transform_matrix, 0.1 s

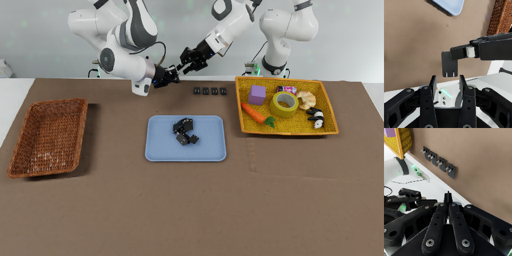R 250 -81 123, -44 60 -67, 9 -71 -70, 2. L 201 -54 139, 12 -73 -67, 25 -63 73, 41. Camera 1033 -45 868, -58 3 -81, 2 100 2
right matrix: 0.892 0.090 -0.443 0.250 0.370 -0.709 0.600 -0.081 -0.260 -0.699 -0.666 0.123; gripper: 0.002
left matrix: 0.960 0.250 0.124 0.201 0.260 -0.634 -0.729 -0.054 -0.104 0.732 -0.673 0.139; gripper: 0.041

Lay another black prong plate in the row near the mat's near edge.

right gripper: 0.000
left matrix: 0.957 0.264 0.122 0.207 0.267 -0.632 -0.728 -0.069 -0.115 0.729 -0.675 0.130
